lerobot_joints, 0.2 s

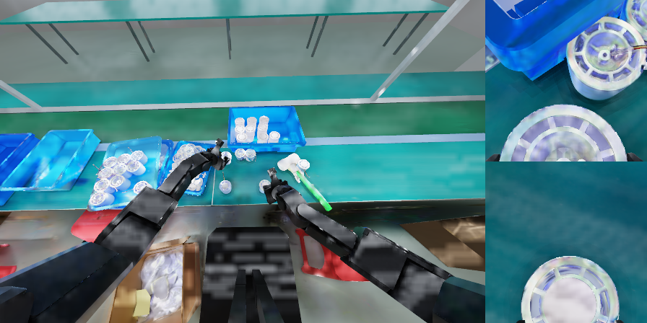R joints -1 25 51 -97 -22 -26 37, 429 -88 92, 58 26 -77, 40 -92 -1, 40. L joints 17 -18 -29 66 19 -22 -25, 593 123 93, 57 -48 -66, -64 -77 0, 59. Torso joints 0. Base. Camera 215 24 692, 50 1 -87, -1 -100 -1
{"right_j1.pos": -0.5, "right_j2.pos": 24.6, "right_j3.pos": 50.6, "right_j4.pos": -97.3, "right_j5.pos": -22.5, "right_j6.pos": -25.7, "right_j7.pos": 37.1, "right_grip.pos": 40, "left_j1.pos": 17.3, "left_j2.pos": -18.5, "left_j3.pos": -28.8, "left_j4.pos": 66.2, "left_j5.pos": 18.7, "left_j6.pos": -21.8, "left_j7.pos": -25.3, "left_grip.pos": 59, "t1.pos": 0.0, "forward.pos": 0.0, "left.pos": 0.0, "turn_left.pos": 0.0}

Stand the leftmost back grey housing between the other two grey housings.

{"right_j1.pos": 0.5, "right_j2.pos": 26.0, "right_j3.pos": 50.6, "right_j4.pos": -99.4, "right_j5.pos": -22.3, "right_j6.pos": -26.1, "right_j7.pos": 37.5, "right_grip.pos": 40, "left_j1.pos": 12.7, "left_j2.pos": -19.0, "left_j3.pos": -28.2, "left_j4.pos": 73.6, "left_j5.pos": 18.9, "left_j6.pos": -19.6, "left_j7.pos": -27.8, "left_grip.pos": 48, "t1.pos": 0.0, "forward.pos": 0.0, "left.pos": 0.0, "turn_left.pos": 0.0}
